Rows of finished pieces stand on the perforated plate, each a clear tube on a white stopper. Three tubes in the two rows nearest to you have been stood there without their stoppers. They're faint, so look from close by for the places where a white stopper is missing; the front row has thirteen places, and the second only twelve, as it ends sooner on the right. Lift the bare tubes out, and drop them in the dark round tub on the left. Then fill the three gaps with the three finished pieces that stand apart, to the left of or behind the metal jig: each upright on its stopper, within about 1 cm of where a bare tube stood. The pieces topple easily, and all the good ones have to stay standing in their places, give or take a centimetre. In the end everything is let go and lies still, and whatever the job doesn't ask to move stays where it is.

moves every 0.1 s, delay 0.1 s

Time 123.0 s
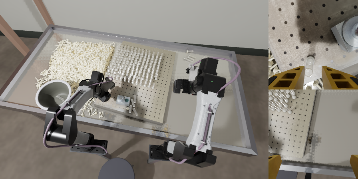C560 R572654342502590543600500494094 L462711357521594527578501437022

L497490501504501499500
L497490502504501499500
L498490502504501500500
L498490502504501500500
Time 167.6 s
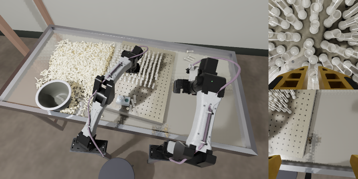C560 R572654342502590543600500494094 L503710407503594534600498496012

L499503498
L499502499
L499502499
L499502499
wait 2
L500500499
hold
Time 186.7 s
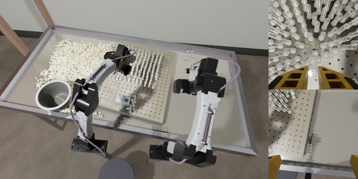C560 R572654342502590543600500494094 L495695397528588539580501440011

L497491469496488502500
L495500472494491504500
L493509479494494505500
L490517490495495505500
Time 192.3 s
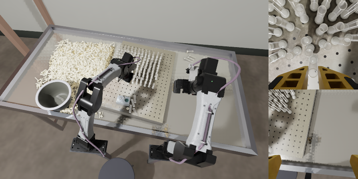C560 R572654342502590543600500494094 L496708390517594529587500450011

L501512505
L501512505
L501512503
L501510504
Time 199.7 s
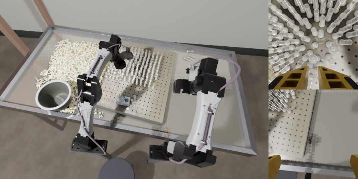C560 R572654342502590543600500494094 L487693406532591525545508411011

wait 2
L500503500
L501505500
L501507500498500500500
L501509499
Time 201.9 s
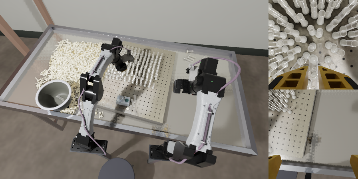C560 R572654342502590543600500494094 L488701407532593520544504410011

L500510500498500501500
L499513499497499501500
L499513499497499502500
L499510499
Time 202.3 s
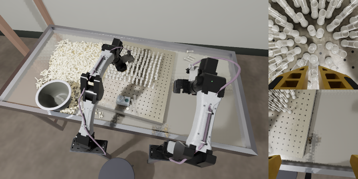C560 R572654342502590543600500494094 L489703407532593519544504410011

L499509500
L499509500498500501500
L498511500
L499511501
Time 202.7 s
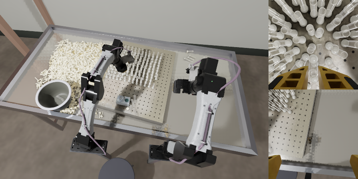C560 R572654342502590543600500494094 L489705407531593518544503410011

L499508501498499501500
L499508501
L499506501
L499503501
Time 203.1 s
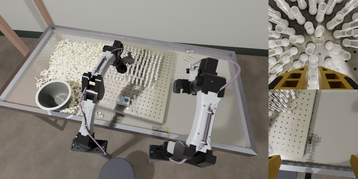C560 R572654342502590543600500494094 L489708407531594516544501410011

L499501501
L499502501
L499502501
L499502501
L498502500
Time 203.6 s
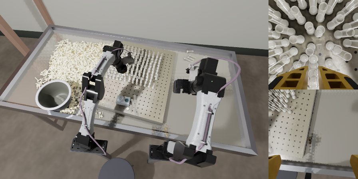C560 R572654342502590543600500494094 L489708407531594516544501410011

L499502500
L499502500
L498502500
L498502499
L498502499
L498502500
hold
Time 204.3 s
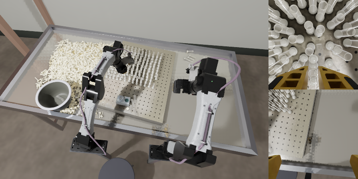C560 R572654342502590543600500494094 L489709407531594516544501410011

hold
L499500502
L499502502
L499503502
L500504502
L499505501
L499507501
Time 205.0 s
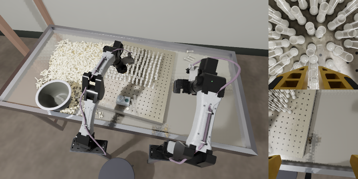C560 R572654342502590543600500494094 L489709408531594517544501410011

L499508500498500501500
L498508499
L499507499
L500502500
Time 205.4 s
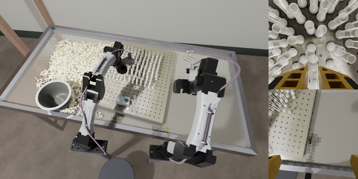C560 R572654342502590543600500494094 L489711408531594515544500410011

L500501499
hold
L500501498499500501500
L500501498
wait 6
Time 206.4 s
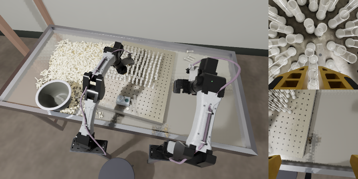C560 R572654342502590543600500494094 L489711407530594515544500410011

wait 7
L501499500
hold
L501499499500501500500
L501499499
L501499498
L501498499
L501498498499501500500
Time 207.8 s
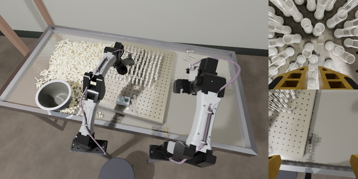C560 R572654342502590543600500494094 L489712406530594514544499410011

L500499498
hold
L501498502
L501498502
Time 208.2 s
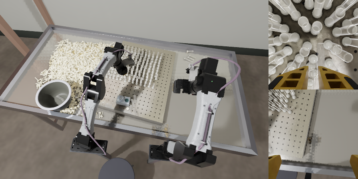C560 R572654342502590543600500494094 L489712406529595512544498410011

L501498501
hold
hold
L501498501
L501497502501500499500
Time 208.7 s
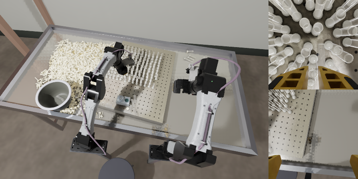C560 R572654342502590543600500494094 L489712406529595513544498410011

L501494502502500499500
L500493502503500499500
L501489502503500499500
L500487500503500499500
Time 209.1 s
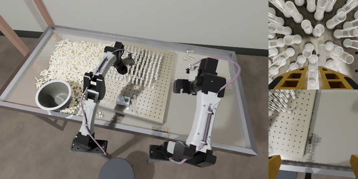C560 R572654342502590543600500494094 L489711407530594514544499410011

L499482499504500499500
L499478499504500499500
L499472498505500498500
L499467498506500498500
L499460498507500498500
L499456497508500497500
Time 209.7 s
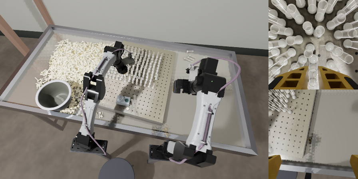C560 R572654342502590543600500494094 L489709407530594515544500410011

L499454497509500497500
L499452497509500497500
L499456496508498497500
L500462495507495497500
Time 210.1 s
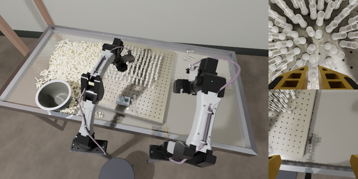C560 R572654342502590543600500494094 L489701407532593520544504410011

L502468495505492497500
L503474495504489497500
L503480495502487497500
L501484495501485497500
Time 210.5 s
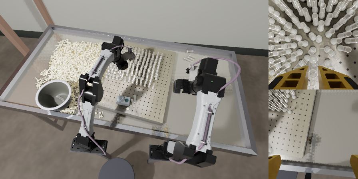C560 R572654342502590543600500494094 L491696407533591525549507413011

L500485495501484497500
L500484495501483497500
L500483495501483498500
L501483496501483497500
